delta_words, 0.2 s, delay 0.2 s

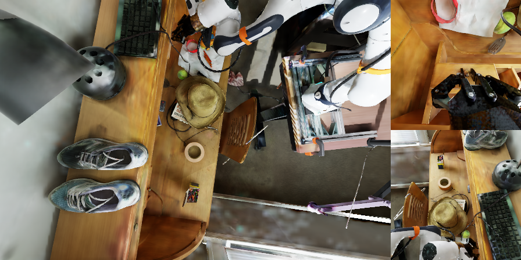R -106 750 519, -67 73 12, -17 0 -99, 23. Camera 944, 0 100 6, 100 0 0

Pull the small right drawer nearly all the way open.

R right 64 near 8 tipaway 0 close 23
